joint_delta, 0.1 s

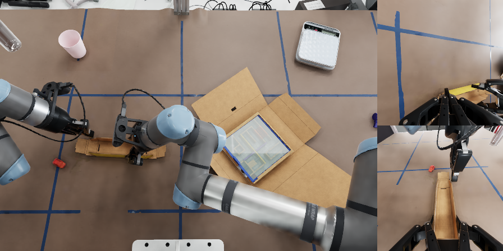R joints 22 -34 56 -35 110 -2, 396 163 19, 2 54 -84, 100 -5 -1, 56. L joints -41 -106 -84 -146 -129 -70, 443 292 34, -2 -42 -91, -5 -90 43, 1. Camera 189 -20 792, 35 -1 -94, -1 -100 1

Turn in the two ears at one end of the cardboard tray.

R500500500500500500499 L512512492491512493499
